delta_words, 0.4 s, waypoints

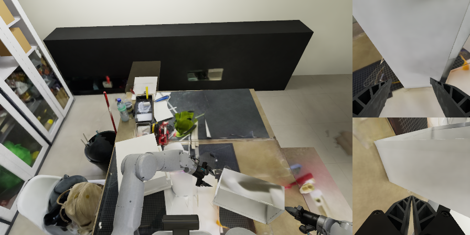R 538 1042 302, -54 58 62, -49 -81 33, 0. L 176 1040 454, 75 64 -17, -36 18 -91, 60. Camera 1174, -2 74 68, 100 3 0

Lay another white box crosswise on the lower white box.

R right 1 down 3 away 5 ccw 1 L right 0 tipaway 0 close 1
